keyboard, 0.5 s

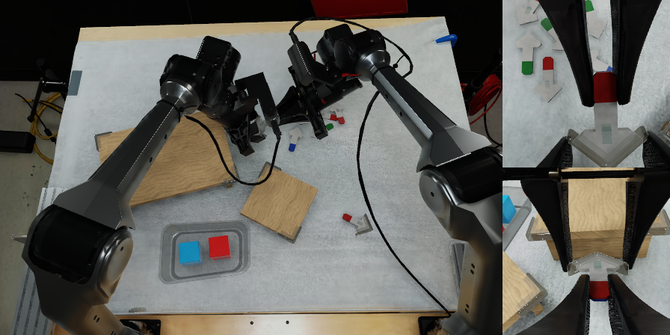R 34 721 378, -84 47 -28, -28 7 96, 12. L -9 734 365, 49 87 8, 27 -7 -96, 44. Camera 837, -2 93 36, 100 2 0

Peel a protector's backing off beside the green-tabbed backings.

R> d42 f7 w2 i2 e1 l3 x12 L> a13 r7 s39 k2 j7 x43
